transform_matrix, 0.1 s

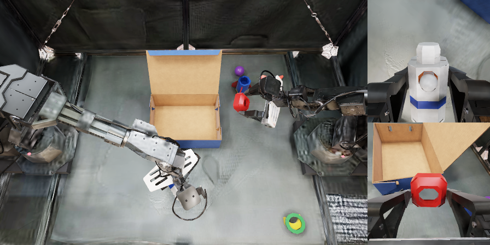R 107 -189 135, 30 76 -58, 95 -25 16, 55. L -113 39 79, 0 2 -100, 56 -83 -2, 48. Camera -295 -15 828, 43 2 -90, 1 -100 -2
right matrix: 0.028 0.954 0.297 0.107 0.597 -0.255 0.761 -0.189 0.802 0.156 -0.577 0.135; gripper: 0.055
left matrix: 0.830 0.558 0.001 -0.113 0.557 -0.830 0.024 0.039 0.014 -0.019 -1.000 0.079; gripper: 0.048

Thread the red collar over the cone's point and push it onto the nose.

right matrix: 0.023 0.967 0.254 0.086 0.527 -0.227 0.819 -0.161 0.850 0.115 -0.514 0.137; gripper: 0.044
left matrix: 0.783 0.621 -0.011 -0.118 0.621 -0.783 0.011 0.042 -0.002 -0.015 -1.000 0.084; gripper: 0.033
